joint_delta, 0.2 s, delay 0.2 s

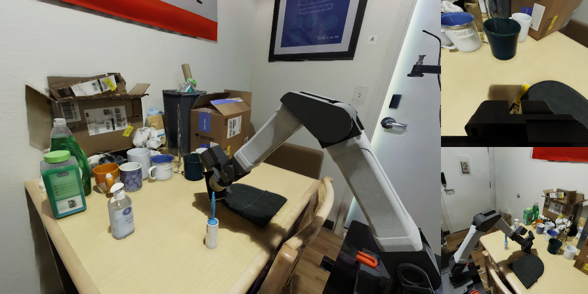R joints 2 127 74 7 29 20, 509 -52 14, 63 -46 -63, -53 -84 9, 0. Camera 107 409 425, 61 -72 -33, -75 -66 5

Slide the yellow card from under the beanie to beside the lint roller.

R509511516475499507513
